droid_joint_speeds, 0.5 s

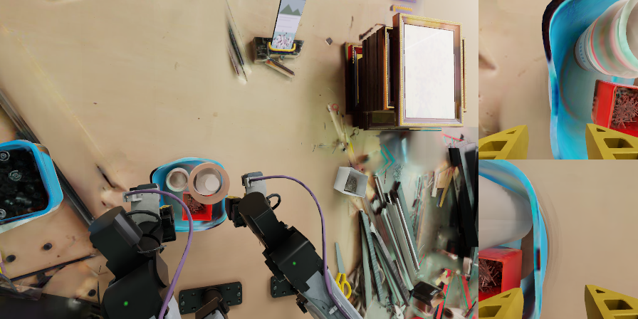R joints 35 100 79 -48 1 33, 332 80 126, 31 20 -93, 7 -98 -18, 38. L joints 29 93 77 -59 10 22, 317 295 143, 30 -2 -95, 9 -99 5, 35. Camera 442 216 723, -1 -23 -97, -2 -97 23

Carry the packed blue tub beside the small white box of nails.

[0.00, 0.01, 0.01, 0.00, 0.00, 0.00, 0.60, 0.00, 0.00, 0.00, 0.00, 0.00, 0.00, 0.62]
